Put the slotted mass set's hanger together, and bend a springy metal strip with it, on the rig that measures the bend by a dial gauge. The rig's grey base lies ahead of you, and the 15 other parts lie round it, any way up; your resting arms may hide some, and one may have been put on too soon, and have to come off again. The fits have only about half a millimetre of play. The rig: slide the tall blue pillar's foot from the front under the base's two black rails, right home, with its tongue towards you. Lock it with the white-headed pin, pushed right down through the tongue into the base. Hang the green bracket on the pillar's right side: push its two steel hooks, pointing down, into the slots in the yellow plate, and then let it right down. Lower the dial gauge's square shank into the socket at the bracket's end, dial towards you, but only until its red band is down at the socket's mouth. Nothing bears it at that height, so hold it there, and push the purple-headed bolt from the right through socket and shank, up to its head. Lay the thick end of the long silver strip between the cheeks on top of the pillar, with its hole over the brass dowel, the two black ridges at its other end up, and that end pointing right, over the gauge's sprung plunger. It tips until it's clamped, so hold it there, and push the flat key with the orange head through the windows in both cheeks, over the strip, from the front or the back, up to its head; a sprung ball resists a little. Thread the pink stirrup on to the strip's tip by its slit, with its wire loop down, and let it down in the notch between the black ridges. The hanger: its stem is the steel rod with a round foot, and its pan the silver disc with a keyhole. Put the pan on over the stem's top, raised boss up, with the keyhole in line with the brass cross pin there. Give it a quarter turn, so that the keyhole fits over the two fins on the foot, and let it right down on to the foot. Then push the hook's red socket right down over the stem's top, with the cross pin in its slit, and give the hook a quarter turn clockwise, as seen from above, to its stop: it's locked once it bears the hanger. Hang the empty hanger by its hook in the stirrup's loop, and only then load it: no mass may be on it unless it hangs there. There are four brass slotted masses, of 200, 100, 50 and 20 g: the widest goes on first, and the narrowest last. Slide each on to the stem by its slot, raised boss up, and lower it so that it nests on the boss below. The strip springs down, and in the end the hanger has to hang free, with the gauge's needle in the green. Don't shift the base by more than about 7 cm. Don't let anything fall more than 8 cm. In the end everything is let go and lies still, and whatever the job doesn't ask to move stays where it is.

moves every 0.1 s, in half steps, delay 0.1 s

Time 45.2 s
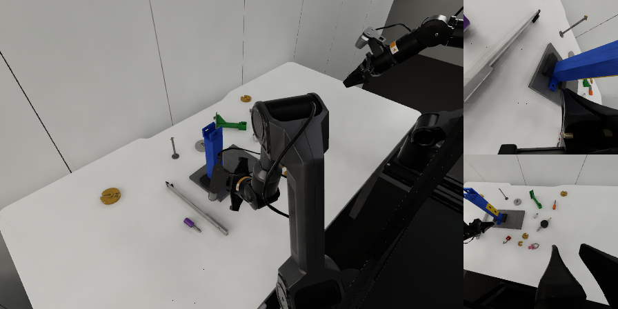C544 R582607433443576531553505585035 L497658384464564568521434573000

R474522505516474485500 L500438477491512508500
R474520505514474483500 L492438480487516512500
R473520507514472483500 L486432480484520515500
R476518507514474486500 L485438484484520515500
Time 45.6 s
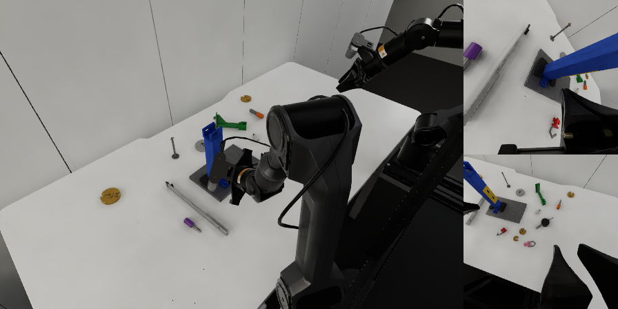C544 R578611433446579528540494592033 L497646381467566567530440574000

R473518507514474486500 L486432483484522518500
R472520505516472485500 L483426477484522521500
R473518507514474486500 L485432476485522520500
R473518507516474485500 L486432469485520520500
